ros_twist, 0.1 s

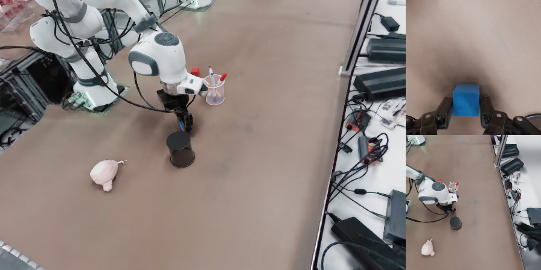R 454 -48 23, -3 -1 -100, 83 -56 -2, 35. Camera 902 -625 751, -36 57 -74, 90 43 -11

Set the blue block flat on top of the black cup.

twist: {linear: {x: -0.005, y: 0.003, z: 0.001}, angular: {x: 0.00, y: 0.00, z: 0.00}}
gripper: {position: 0.000}
